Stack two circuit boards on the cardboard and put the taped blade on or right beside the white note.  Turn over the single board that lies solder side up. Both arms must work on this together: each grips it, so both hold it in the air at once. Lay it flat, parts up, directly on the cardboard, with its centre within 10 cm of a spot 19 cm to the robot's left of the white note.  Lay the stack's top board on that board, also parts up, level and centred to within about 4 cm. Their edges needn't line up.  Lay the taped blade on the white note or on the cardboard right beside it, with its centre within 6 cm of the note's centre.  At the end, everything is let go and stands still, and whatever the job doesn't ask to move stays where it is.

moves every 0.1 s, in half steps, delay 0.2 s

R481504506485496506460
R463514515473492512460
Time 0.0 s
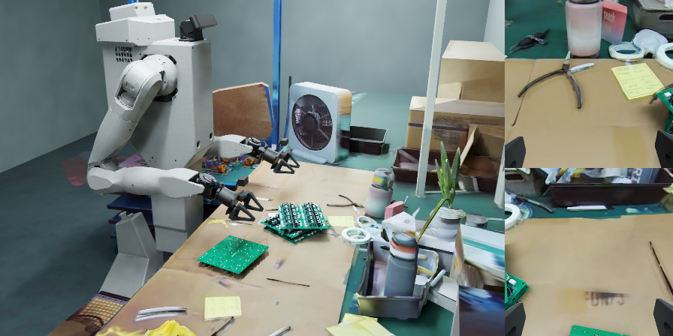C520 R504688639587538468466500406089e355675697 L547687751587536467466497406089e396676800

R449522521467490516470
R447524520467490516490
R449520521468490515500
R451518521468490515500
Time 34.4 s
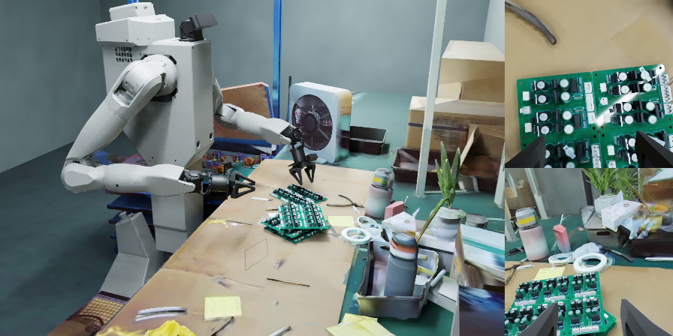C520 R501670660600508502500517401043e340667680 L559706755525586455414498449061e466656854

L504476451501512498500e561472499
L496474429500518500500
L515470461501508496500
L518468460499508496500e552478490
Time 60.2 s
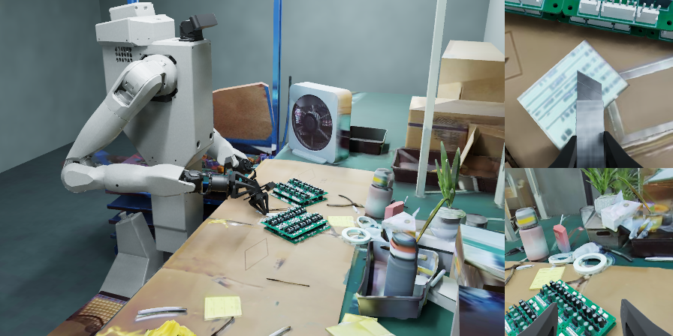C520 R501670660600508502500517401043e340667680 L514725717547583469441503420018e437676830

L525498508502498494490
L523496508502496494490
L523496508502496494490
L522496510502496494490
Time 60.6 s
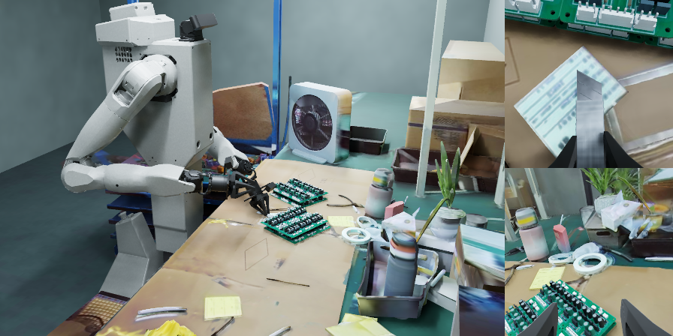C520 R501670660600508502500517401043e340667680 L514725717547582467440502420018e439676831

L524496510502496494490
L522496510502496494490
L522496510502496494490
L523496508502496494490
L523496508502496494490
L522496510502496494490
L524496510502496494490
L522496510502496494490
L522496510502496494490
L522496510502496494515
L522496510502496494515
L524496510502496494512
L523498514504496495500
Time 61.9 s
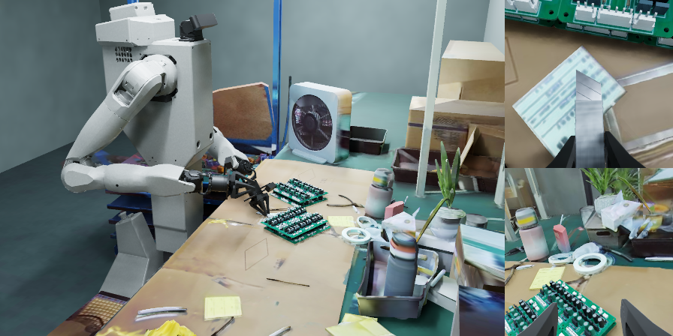C520 R501670660600508502500517401043e340667680 L514725716547582466440501420030e439676831

L521498513504496495500
L521498513504498495500
L520468515504498495500
L520440517504496495500
L524414529494498492500
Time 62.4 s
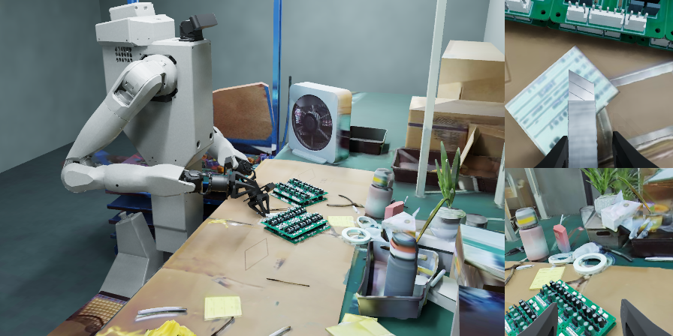C520 R501670660600508502500517401043e340667680 L514725717547583468440503420031e439675832

L516402533482502490500
L520408559483502488500
L528412573484500486500
L515444543491500491500
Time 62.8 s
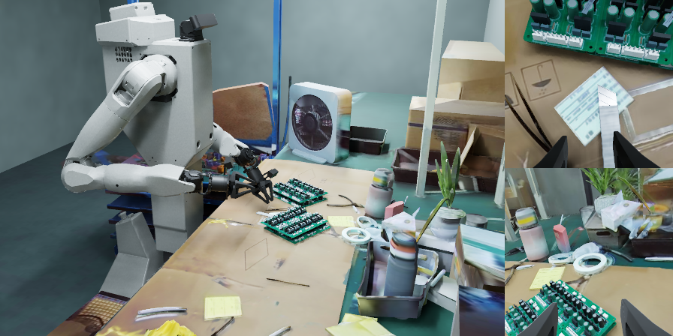C520 R501670660600508502500517401043e340667680 L519709725551578463441501419031e440671839

L498476512e512480527
L493490489e509496503
L503484491
L512480496
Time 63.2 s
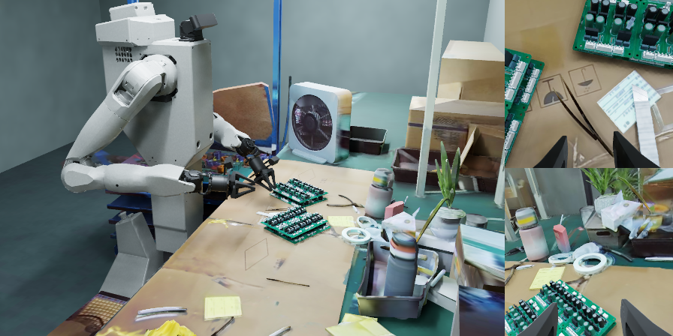C520 R501670660600508502500517401043e340667680 L519705731552576461441499419031e441665849

L508482494
L506484494
L506484494
L506488496
L503492497
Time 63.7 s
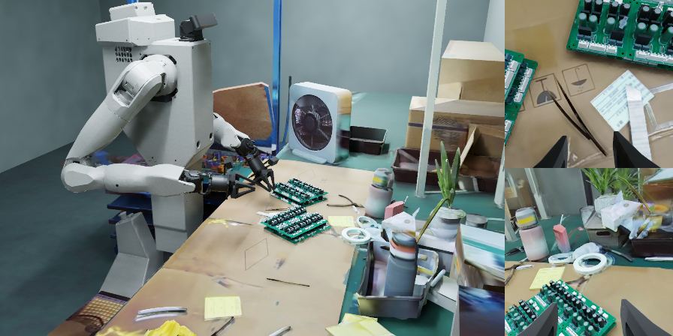C520 R501670660600508502500517401043e340667680 L520704732553575461441500419031e441665849

L503494499
hold
hold
hold
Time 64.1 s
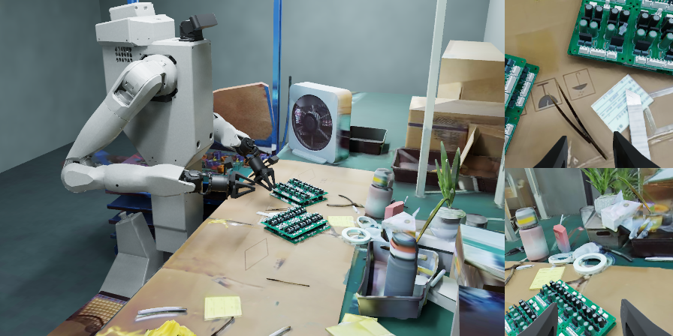C520 R501670660600508502500517401043e340667680 L521703731554574461442500419031e442665849

hold
hold
hold
hold
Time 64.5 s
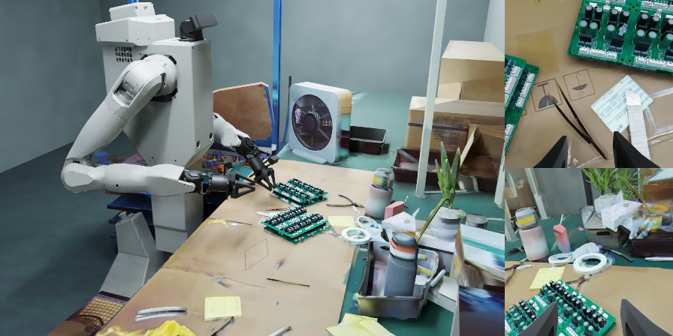C520 R501670660600508502500517401043e340667680 L521703731554574461441500419031e442665849

hold
hold
hold
hold
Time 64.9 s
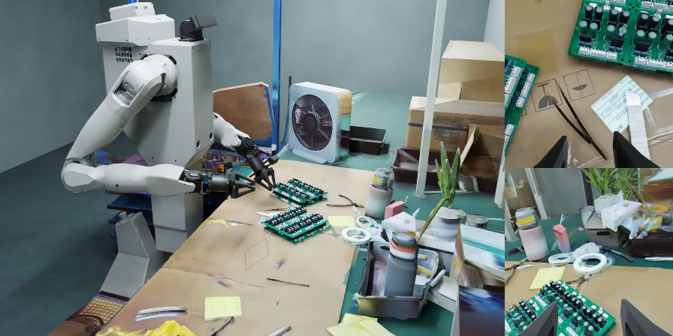C520 R501670660600508502500517401043e340667680 L521702731554574461441500419031e442665849

hold
hold
hold
hold
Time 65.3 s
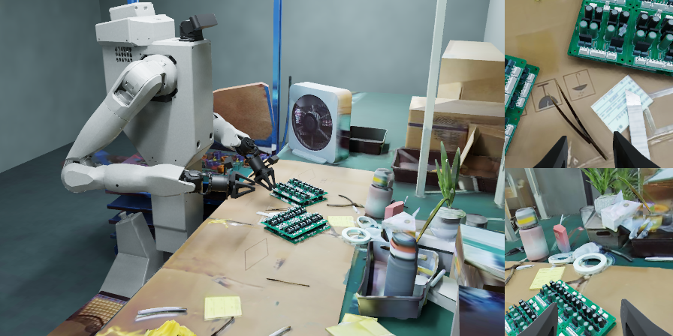C520 R501670660600508502500517401043e340667680 L521702731554574461441500419031e442665849

done
